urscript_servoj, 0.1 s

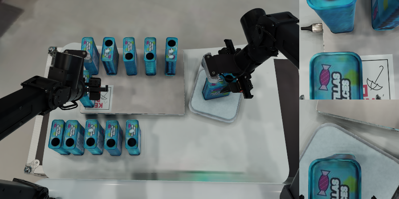R joints 11 112 81 -57 -24 -91, 345 -162 116, -10 41 -91, 97 22 -1, 55. L joints -16 86 43 -17 -8 -11, 330 231 105, 46 -1 -89, -4 -100 0, 57. Camera 0 1 872, 36 5 -93, 3 -100 -4
servoj([0.1990, 1.9569, 1.4160, -0.9920, -0.4250, -1.5867]) # right
rq_move(95) # right
servoj([-0.2757, 1.5089, 0.7455, -0.2935, -0.1382, -0.1945]) # left
rq_move(91) # left

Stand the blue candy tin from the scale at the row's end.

rq_move(104) # right
rq_move(90) # left
